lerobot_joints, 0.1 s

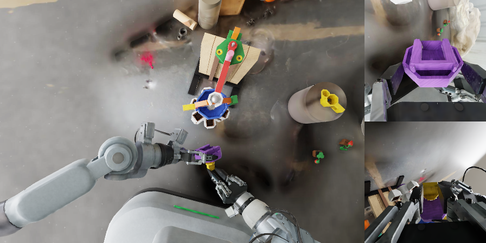R joints -37 23 -73 125 -110 -16 -17, 195 -19 251, 41 72 -56, -46 70 55, 25. L joints 74 -36 5 -120 -110 34 -17, 239 8 264, 14 -79 -60, 5 -60 80, 84. Camera 289 69 967, 5 7 -100, 23 -97 -5
{"right_j1.pos": -37.0, "right_j2.pos": 23.4, "right_j3.pos": -73.1, "right_j4.pos": 125.1, "right_j5.pos": -110.2, "right_j6.pos": -15.6, "right_j7.pos": -16.8, "right_grip.pos": 25, "left_j1.pos": 73.5, "left_j2.pos": -35.9, "left_j3.pos": 5.0, "left_j4.pos": -119.6, "left_j5.pos": -110.0, "left_j6.pos": 34.0, "left_j7.pos": -17.3, "left_grip.pos": 83}

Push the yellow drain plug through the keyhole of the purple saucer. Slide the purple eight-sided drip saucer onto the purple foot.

{"right_j1.pos": -36.3, "right_j2.pos": 23.7, "right_j3.pos": -72.5, "right_j4.pos": 125.2, "right_j5.pos": -109.3, "right_j6.pos": -14.9, "right_j7.pos": -16.7, "right_grip.pos": 0, "left_j1.pos": 73.5, "left_j2.pos": -35.9, "left_j3.pos": 5.0, "left_j4.pos": -119.6, "left_j5.pos": -110.0, "left_j6.pos": 34.0, "left_j7.pos": -17.3, "left_grip.pos": 42}
